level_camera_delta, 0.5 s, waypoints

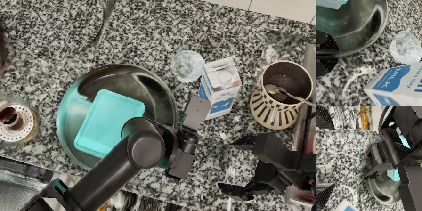R 161 930 254, -65 71 26, 38 0 93, 97. L 38 1015 375, -5 83 55, 92 26 -31, 7. Camera 1062, 0 91 40, 100 0 0

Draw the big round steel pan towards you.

R500500500500500499460 L501502497499500500533
